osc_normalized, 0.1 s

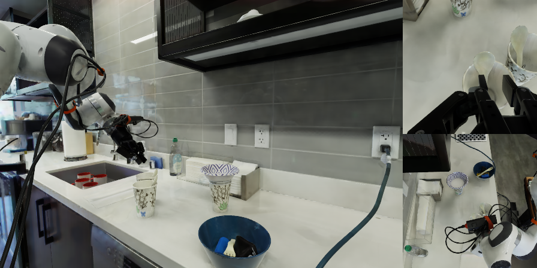R 539 296 176, 24 -69 -68, -95 -32 -1, 27. Camera 113 -433 359, 74 67 -9, 67 -74 -1

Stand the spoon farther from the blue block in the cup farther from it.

[-0.003, 0.009, 0.030, 0.000, 0.000, 0.000, 0.41]
